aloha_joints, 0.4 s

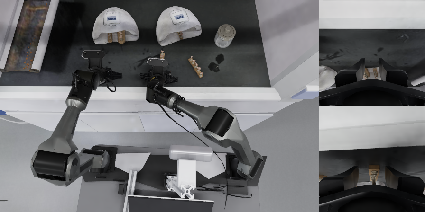R joints 59 127 -99 -51 55 89, 393 59 16, 72 -7 -69, 8 100 -2, 46. L joints -4 76 -56 5 43 -10, 334 285 95, 53 2 -85, -4 100 0, 29. Camera -44 40 852, 31 2 -95, 5 -100 0
[-0.070, 1.334, -0.971, 0.094, 0.749, -0.178, 0.33, 1.023, 2.220, -1.725, -0.892, 0.964, 1.547, 0.53]

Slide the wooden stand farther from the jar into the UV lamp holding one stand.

[-0.070, 1.334, -0.971, 0.094, 0.749, -0.179, 0.33, 1.015, 2.220, -1.728, -0.900, 0.932, 1.545, 0.54]
